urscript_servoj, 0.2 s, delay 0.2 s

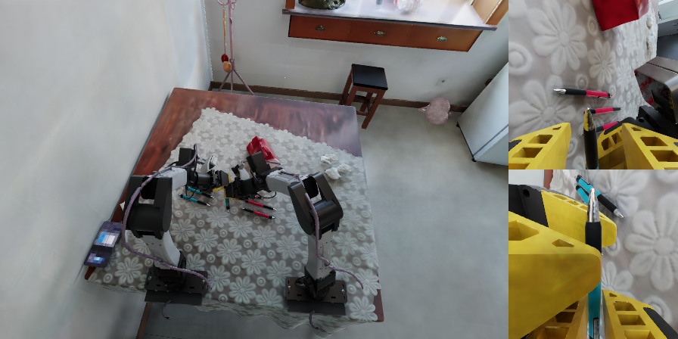R joints 31 111 65 -14 -45 27, 300 92 77, -7 79 -61, 26 -57 -78, 9. L joints 0 98 51 -17 50 -18, 346 106 86, 28 -76 -59, -3 -62 78, 41. Camera -190 -15 968, 57 1 -82, 6 -100 3
servoj([0.5436, 1.9327, 1.1342, -0.2495, -0.7848, 0.4706]) # right
rq_move(230) # right
servoj([0.0068, 1.7138, 0.8836, -0.3040, 0.8699, -0.3112]) # left
rq_move(144) # left

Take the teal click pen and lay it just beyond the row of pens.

servoj([0.5436, 1.9327, 1.1350, -0.2496, -0.7848, 0.4706]) # right
rq_move(255) # right
servoj([0.0065, 1.7424, 0.8908, -0.3108, 0.8691, -0.3104]) # left
rq_move(145) # left
